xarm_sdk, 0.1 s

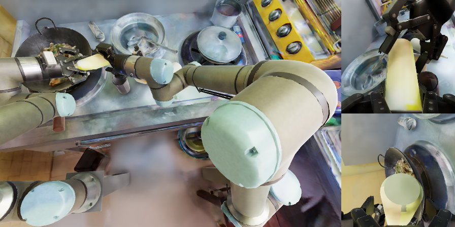R 506 251 226, 46 81 -36, -31 -23 -92, 82. L 496 299 214, 48 -69 -54, -87 -30 -39, 52. Camera 82 16 753, 32 -6 -94, -6 -100 4
right.set_servo_cartesian([505.5, 250.8, 226.4, -111.5, 8.5, -32.8])
right.set_gripper_position(795)
left.set_servo_cartesian([496.5, 299.3, 214.3, -144.0, -48.1, -99.6])
left.set_gripper_position(507)

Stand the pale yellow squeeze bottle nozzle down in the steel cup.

right.set_servo_cartesian([507.9, 255.0, 223.2, -111.7, 8.9, -32.8])
right.set_gripper_position(413)
left.set_servo_cartesian([496.3, 299.1, 214.3, -144.0, -48.1, -99.5])
left.set_gripper_position(121)
